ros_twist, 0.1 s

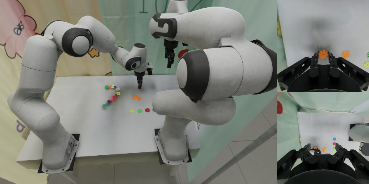R 328 -315 308, 0 1 -100, -100 3 0, 85. L 414 -158 42, -1 0 -100, -100 -1 1, 30. Camera -404 -96 863, 67 -4 -74, -7 -100 0

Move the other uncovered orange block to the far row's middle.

right_twist: {linear: {x: 0.000, y: 0.000, z: 0.000}, angular: {x: 0.00, y: 0.00, z: 0.00}}
right_gripper: {position: 0.085}
left_twist: {linear: {x: 0.000, y: 0.000, z: 0.000}, angular: {x: 0.00, y: 0.00, z: 0.00}}
left_gripper: {position: 0.017}
